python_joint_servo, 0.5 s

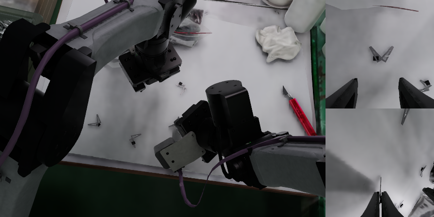R joints 23 91 23 19 -14 -106, 285 -67 24, 49 46 -74, 53 51 68, 2. L joints -33 131 104 -63 -1 -61, 370 -3 43, 1 2 -100, 47 -88 -2, 44. Camera 7 3 720, 41 -5 -91, -2 -100 4
right.servo_j([0.400, 1.595, 0.399, 0.333, -0.238, -1.848])
right.gripper.move(0.002)
left.servo_j([-0.574, 2.289, 1.813, -1.099, -0.020, -1.066])
left.gripper.move(0.044)

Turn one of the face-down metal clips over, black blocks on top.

right.servo_j([0.401, 1.602, 0.406, 0.315, -0.238, -1.844])
right.gripper.move(0.000)
left.servo_j([-0.577, 2.286, 1.819, -1.095, -0.031, -1.063])
